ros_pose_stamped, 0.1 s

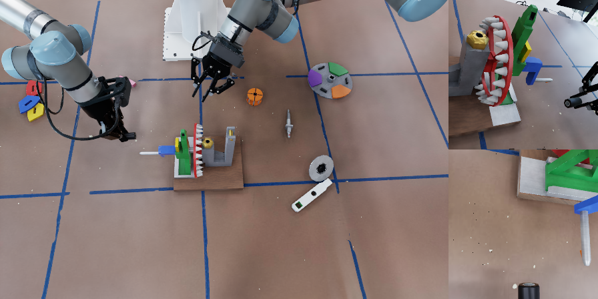R 443 -239 49, 21 26 -94, 98 0 21, 22. L 367 -10 127, 48 -52 -71, -35 -85 39, 27. Camera 863 -5 804, -43 7 -90, 7 100 4
right_pose: {position: {x: 0.4434, y: -0.2387, z: 0.0493}, orientation: {x: -0.688, y: -0.706, z: -0.167, w: 0.017}}
right_gripper: {position: 0.0216}
left_pose: {position: {x: 0.3669, y: -0.0098, z: 0.1269}, orientation: {x: 0.917, y: -0.110, z: 0.293, w: 0.247}}
left_gripper: {position: 0.0273}

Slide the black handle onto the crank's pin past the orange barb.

right_pose: {position: {x: 0.5053, y: -0.2343, z: 0.0614}, orientation: {x: -0.698, y: -0.691, z: -0.187, w: -0.003}}
right_gripper: {position: 0.0000}
left_pose: {position: {x: 0.3667, y: -0.0100, z: 0.1269}, orientation: {x: 0.917, y: -0.110, z: 0.293, w: 0.247}}
left_gripper: {position: 0.0270}
